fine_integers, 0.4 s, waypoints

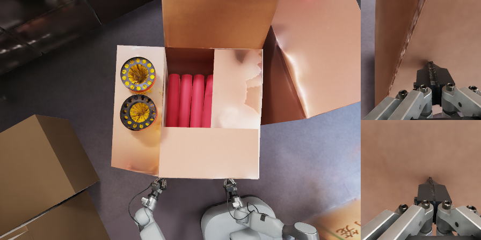R 421 25 402, 93 0 -37, 12 -94 31, 0. L 525 403 501, 65 -59 -47, -45 -80 39, 0. Camera 723 268 1794, 8 -2 -100, -24 -97 0
42121,2480,40189,24180,4107,16382,0,52547,40328,50121,22674,-3208,11352,0

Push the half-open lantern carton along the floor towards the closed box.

42502,2868,40389,24190,4133,16474,0,53345,40592,50809,22620,-3250,11596,0
